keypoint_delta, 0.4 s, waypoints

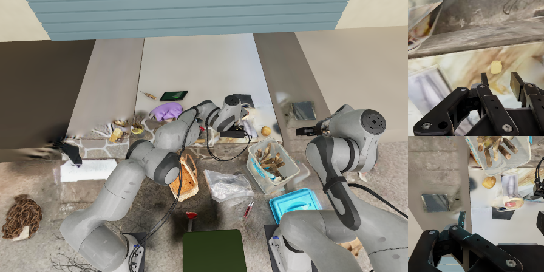R 423 781 511, -4 88 48, -100 -2 -5, 87. L 154 1128 730, 9 99 10, -99 7 12, 34. Camera 1178, -1 84 54, 100 1 0

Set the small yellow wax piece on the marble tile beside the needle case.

L499445489507499499498499501
